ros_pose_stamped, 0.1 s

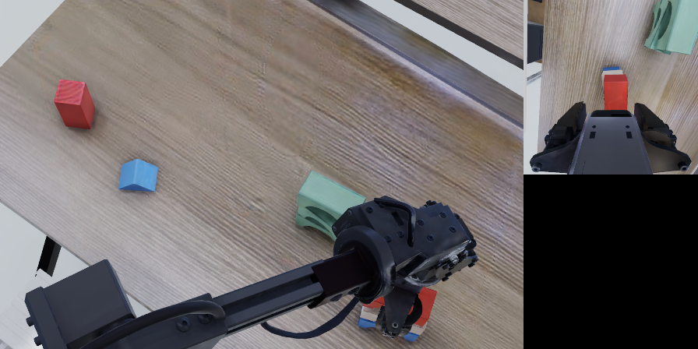R 235 -126 118, 0 0 -100, 98 21 0, 56. Camera 1 -132 848, 33 22 -92, 55 -83 0
pose: {position: {x: 0.2350, y: -0.1259, z: 0.1182}, orientation: {x: 0.628, y: 0.779, z: 0.000, w: 0.000}}
gripper: {position: 0.0560}

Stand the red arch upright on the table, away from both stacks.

pose: {position: {x: 0.2340, y: -0.1281, z: 0.1162}, orientation: {x: 0.630, y: 0.777, z: -0.001, w: 0.002}}
